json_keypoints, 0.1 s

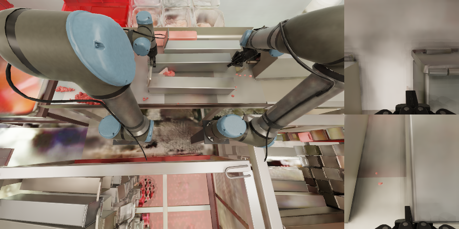R 491 -439 81, -1 57 -82, 100 0 -2, 4. L 479 121 93, 0 1 -100, 100 -1 0, 0. Camera -112 -1 768, 30 -1 -95, -1 -100 1
{"right": {"points": [492.8, -507.7, 179.3, 478.9, -439.4, 80.8, 503.4, -439.5, 80.3]}, "left": {"points": [478.6, 119.9, 213.2, 488.5, 120.8, 93.2, 468.5, 120.9, 93.2]}}

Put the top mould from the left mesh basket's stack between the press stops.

{"right": {"points": [493.9, -531.3, 181.8, 483.1, -463.8, 82.7, 503.1, -463.9, 82.5]}, "left": {"points": [478.7, 100.2, 212.9, 488.4, 101.0, 92.9, 468.4, 101.1, 92.9]}}
